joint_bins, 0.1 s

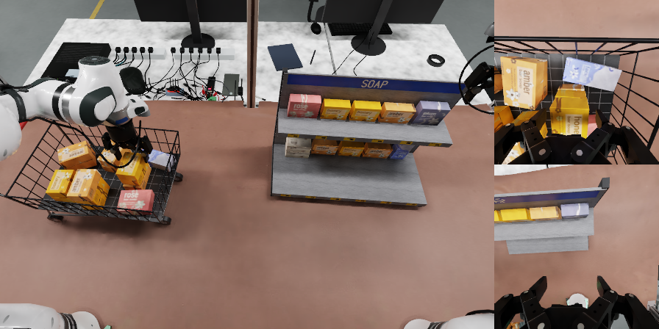R joints 0 -1 -6 -85 0 80 0, 514 -576 499, -8 0 -100, -10 -100 1, 89. L joints 0 6 -16 -117 1 113 -11, 506 399 223, -18 1 -98, -9 -100 0, 89. Camera -6 10 1011, 54 1 -84, 2 -100 0

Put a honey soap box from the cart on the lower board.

128 128 128 128 128 128 128 254 128 128 128 128 128 128 128 255
